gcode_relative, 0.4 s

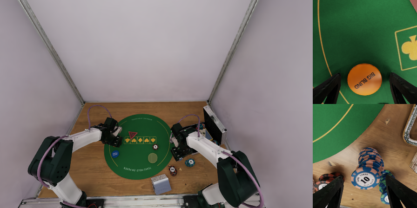R 223 -210 65, -1 0 -100, 40 -92 0, 57. L 345 205 18, 24 -7 -97, -27 -96 0, 66. Camera -64 -50 817, 69 -3 -72, -3 -100 1

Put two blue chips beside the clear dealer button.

T1 G91 G1 X-0.7 Y-0.1 Z-0.7 A0.0 B0.3 C0.1 S52.4
T2 G91 G1 X0.4 Y-0.1 Z-0.6 A0.1 B-0.2 C-0.2 S61.0
